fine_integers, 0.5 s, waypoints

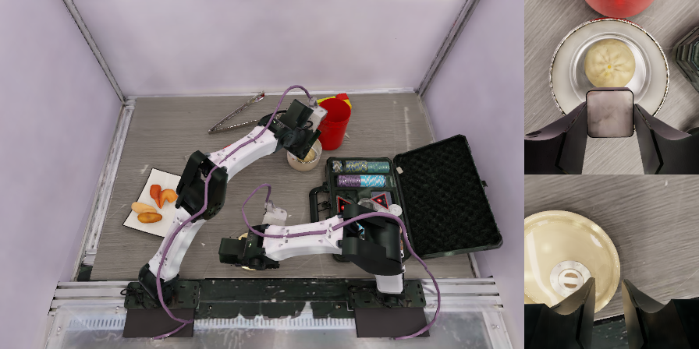R 108 15 40, 48 -12 -87, -25 -97 0, 24. L 437 -97 88, 47 -43 -78, -67 -74 0, 40. Camera -167 5 971, 50 2 -87, 0 -100 -3
10764,1464,4018,29517,-3796,7895,2443,43743,-9654,8823,25653,-9961,9133,3963

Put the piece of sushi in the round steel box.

11363,737,3104,29199,-3665,8199,2402,43685,-9625,6967,25693,-9986,9105,0
